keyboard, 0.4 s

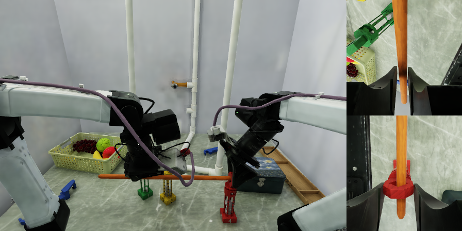R 175 364 458, -58 81 -1, -1 1 100, 37. L -104 357 458, 8 91 41, -1 41 -91, 12. Camera 520, 0 35 94, 100 0 0

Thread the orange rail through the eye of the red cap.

R> a11 r1 x37 L> x12
